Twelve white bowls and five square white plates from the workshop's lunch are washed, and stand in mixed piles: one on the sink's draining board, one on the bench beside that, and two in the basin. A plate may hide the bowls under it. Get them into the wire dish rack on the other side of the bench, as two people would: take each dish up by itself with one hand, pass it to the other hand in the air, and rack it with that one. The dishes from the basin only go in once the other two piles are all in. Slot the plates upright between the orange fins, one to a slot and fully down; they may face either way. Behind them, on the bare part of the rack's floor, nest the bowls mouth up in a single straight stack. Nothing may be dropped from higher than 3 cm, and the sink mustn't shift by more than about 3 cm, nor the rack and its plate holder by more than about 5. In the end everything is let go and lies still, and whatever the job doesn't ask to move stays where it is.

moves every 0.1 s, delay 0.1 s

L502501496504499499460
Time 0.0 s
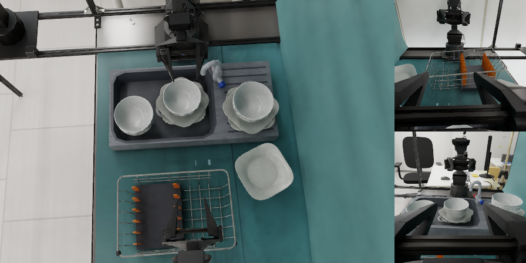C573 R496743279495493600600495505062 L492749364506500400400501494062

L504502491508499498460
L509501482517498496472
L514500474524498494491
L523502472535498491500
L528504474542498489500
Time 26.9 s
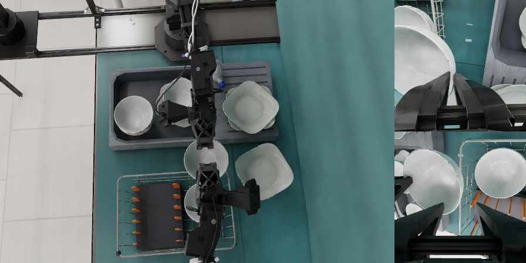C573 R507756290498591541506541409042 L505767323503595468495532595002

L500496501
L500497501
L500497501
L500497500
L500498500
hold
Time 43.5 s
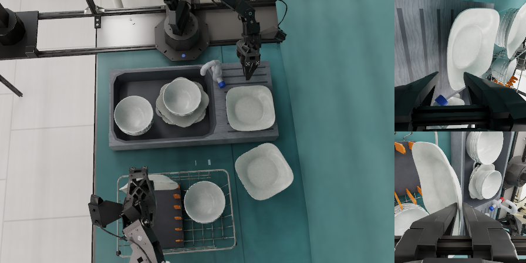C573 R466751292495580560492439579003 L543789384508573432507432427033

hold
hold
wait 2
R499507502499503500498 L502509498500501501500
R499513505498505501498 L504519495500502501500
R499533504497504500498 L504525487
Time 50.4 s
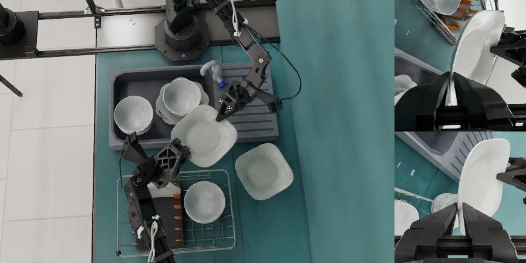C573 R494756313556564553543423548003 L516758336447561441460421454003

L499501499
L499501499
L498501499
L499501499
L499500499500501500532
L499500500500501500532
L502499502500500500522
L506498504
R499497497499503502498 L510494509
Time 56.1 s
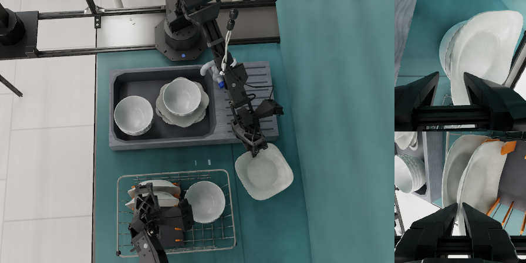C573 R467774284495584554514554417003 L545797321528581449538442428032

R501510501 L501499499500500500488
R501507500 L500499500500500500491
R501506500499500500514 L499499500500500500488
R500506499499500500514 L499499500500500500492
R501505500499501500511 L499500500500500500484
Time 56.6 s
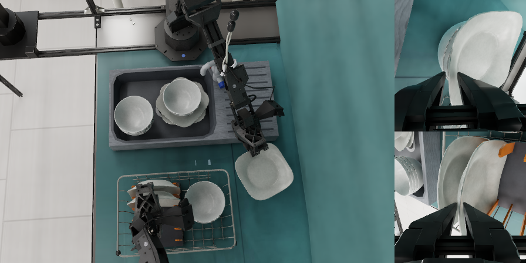C573 R467776284495584554514554417010 L546797321528581449538442428014

R502505499 L499500500500500500488
R502503498 L499500501500500500494
R502499497 L499500501500500500494
R503490492 L499494501499501499494
R502480487 L499488501498501498494
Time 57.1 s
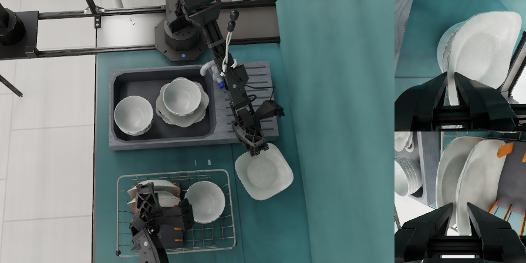C573 R467776284496585553513553416016 L546797320528581448538441429007

R511469486503500501500 L499470500493500496494
R520462487506500502500 L499456501490500494500
R537459493511501503527 L490444502487503493500
R552459498514503504527 L482433500485506492500
R560464500515505504515 L459438501486513493500
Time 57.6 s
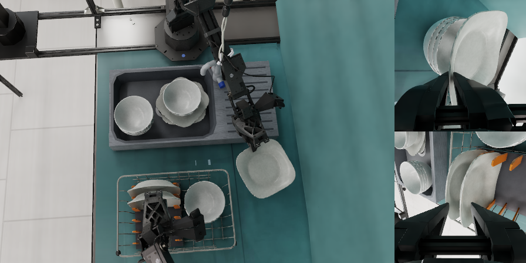C573 R476763278494580559513559421034 L545783321532573440534432435003

R560468500515505503500 L440447501489518495497
R552474503514504503500 L425457501491522498497
R546478505513504504500 L422462503492523499497
R536486510510504504500 L431469505494520500497
R529492514508504504500 L440474504495517500497
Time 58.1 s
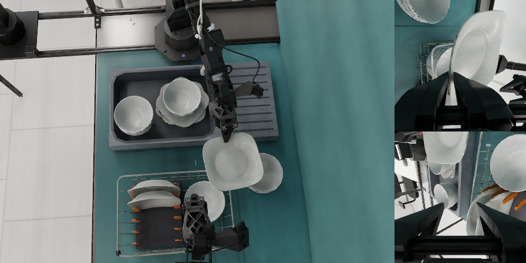C573 R501750278497566575509575434042 L519764323516563424511423438003

R515499515505501503500 L458481503496512500497
R507505514503501503500 L471486502497508500497
R502504510 L485492501498504500497
R500503506 L493496501
R500502503 L497497501
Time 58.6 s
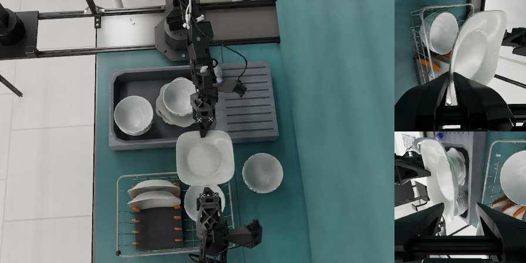C573 R507750283497561579505579439042 L505758324505561421503421439003

R500501502 L498496500
L498497500
L497497500
L498497500
L498497500
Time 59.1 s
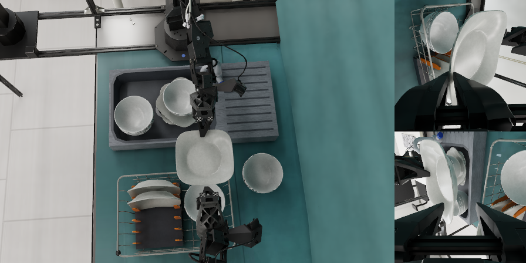C573 R507750283497561579505579439042 L505758325505561421503421439003

hold
hold
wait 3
R499500502496500499500
R499498504493500499500
R496497511492498499500
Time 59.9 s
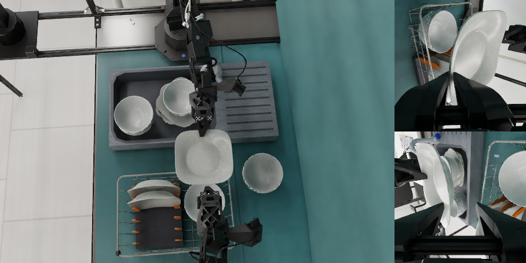C573 R508751283497564577504577437042 L504758325504560420503420440003

R495496517492498498500
R495501521495499499500
R495505521
R497503517
R498499514
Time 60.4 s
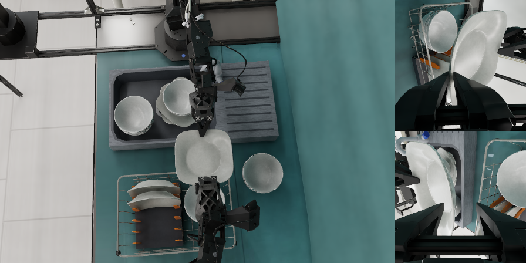C573 R507755290497571570505570429042 L504758325504560420503420440003

R497496508502499500490
R497494505502499500490
R498493503502499499483
R498493502502499499488
R497493502502499499483
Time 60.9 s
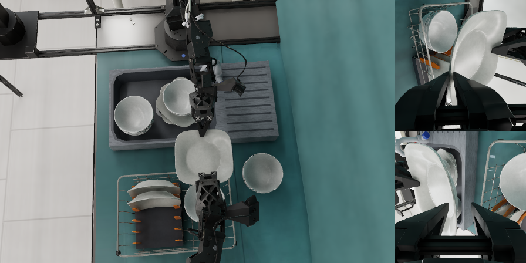C573 R507756293497571570505570429026 L504758325504560420503420440003

R497493502502499500489
R498494502502500500483
R499496500501500500488
R499497500
R499497500
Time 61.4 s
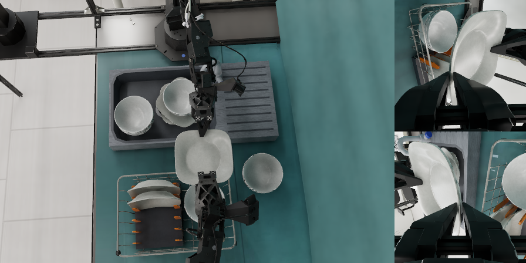C573 R506755293497570571506571430003 L504757325504560420502420440003

R500498500
R499498500
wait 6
L501500500500500500532
L501500501500500500532
L500499502500500500522
L500499504
R501498499499498500498 L499496508
R499497497498495499498 L499495512
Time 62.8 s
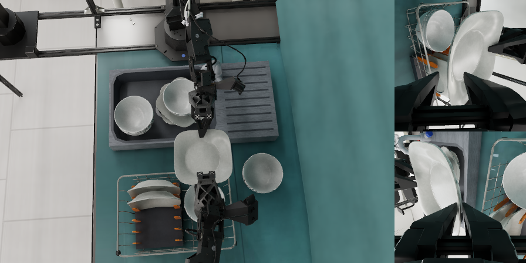C573 R506754293496570571507571430003 L504756325504559419502419441033

R496494492493484499498 L500492518
R494492487488474498498 L501489523
R491489481483463495498 L505491523503497501500
R487486477481455493498 L508497520505495501500
R484484474481451490498 L515507512509491502500
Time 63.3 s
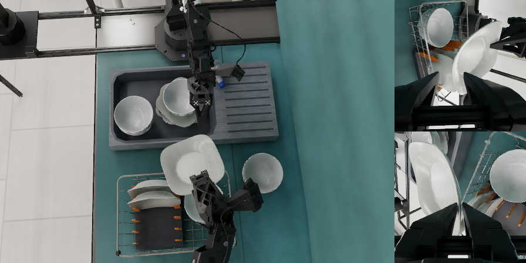C573 R503750288478581554540558429003 L503750333505559420503419441033

R484484473481450488498 L521514505511488502500
R484485474484450484498 L530523495514484502500
R482487476486449482498 L536531487516480502500
R481490479490449479498 L540536483518478504500
R481492482493448478498 L542539481519478505500
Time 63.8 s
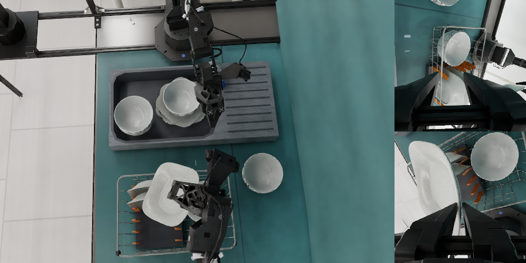C573 R496743277476596511593526474003 L513758332518573434522432430033

R479495486498448478498 L543540481519477507500
R479497489501449478498 L543540482518477508500
R478500494506450478498 L541541483516477509500
R477503497509450479498 L541540483515477509500
R475505498513449482498 L537538485513480509500
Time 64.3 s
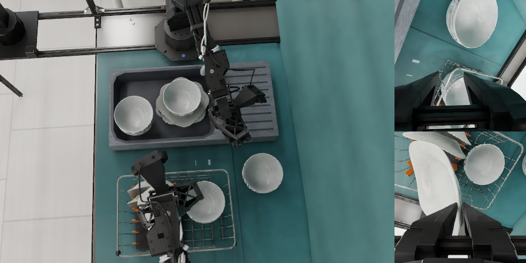C573 R485740273506600507585491552003 L529776323525590464553456427033

R474507499515450484498 L532537488511483508500
R475510501519450487498 L525532491507488506500
R475512502521451489498 L520526493504491505500
R479519501522458492498 L513517496502494503500
R481526501522464495498 L509511498501496501500
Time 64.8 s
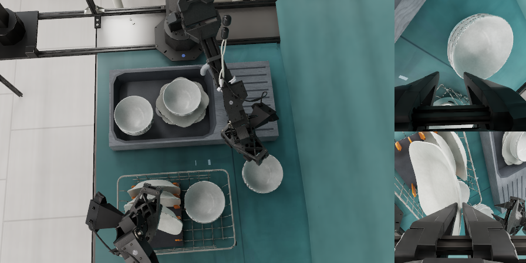C573 R472741274507590543519457588003 L539790317521596480569471434033

R489528501516478498498 L506504500
R495527501511489499498 L505501500
R500520500505496498498 L504499501
R501513499 L504498501
R502508499 L505498501
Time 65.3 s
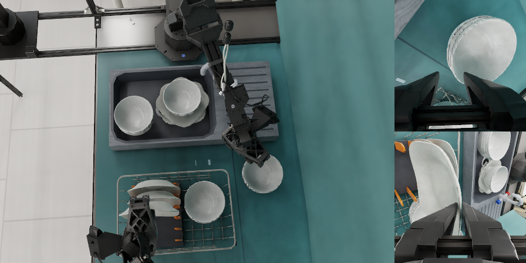C573 R467748274495579561493439579003 L540793317521596481570472435033

R502507500 L505498501
R502507500 L504500502
R501506500 L503500502
R501505500
R500503500
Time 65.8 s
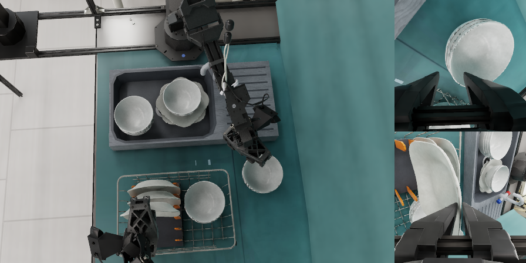C573 R468749274496579561493439579003 L541792317521596481571471436033

R500502500
hold
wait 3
R497506504501501499498 L501505499503500502500
R494511508503501498498 L501510498505500503500
R494528506503500498498 L503515497504500502500
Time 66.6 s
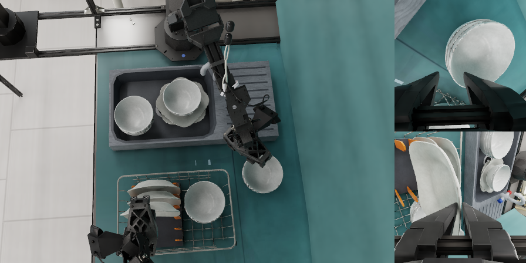C573 R467751275497579561493439579003 L541793317521596483572473436033

R497542502 L504517496
R499549500 L504513497
R500549499499499499498 L503508497
R501538499498499500498 L502504498500501500493
R501528501497500500498 L502501499500501500493
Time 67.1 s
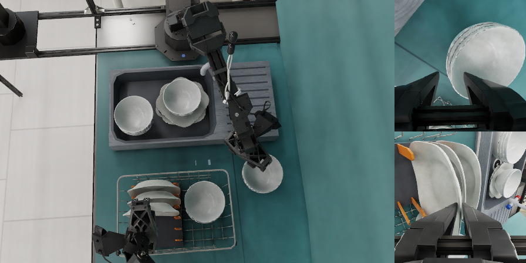C573 R466770276498579562492438578003 L542799316519597486573476435032

R502517502 L501499499499501500488
R503511502 L501499499499500500491
R501506501 L501499499499501500488
R501503501 L500500500500501500492
R501502500500500500514 L501500500500501500484
